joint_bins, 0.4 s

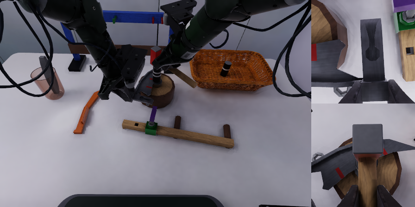R joints 31 102 -66 11 27 -21, 369 -60 160, 40 35 -85, 68 -74 1, 16. L joints -27 114 -77 -22 52 89, 316 46 93, -7 -34 -94, -97 26 -2, 24. Camera -19 -18 439, 65 -3 -76, 0 -100 3

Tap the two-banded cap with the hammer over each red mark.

129 115 109 116 162 143 0 128 128 128 128 128 128 0
